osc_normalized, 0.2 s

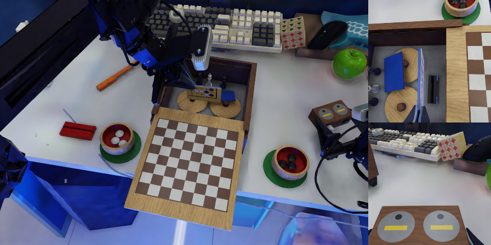R 508 -298 67, 88 45 -17, 46 -89 0, 76. L 481 13 159, 8 -65 -76, -99 4 -14, 2. Camera 75 -28 605, 57 8 -82, 13 -99 0

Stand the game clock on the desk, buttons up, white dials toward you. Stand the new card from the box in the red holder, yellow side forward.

[0.000, 0.000, 0.000, 0.000, 0.000, 0.000, 0.21, -0.005, -0.001, -0.007, -0.003, 0.005, 0.000, 1.00]
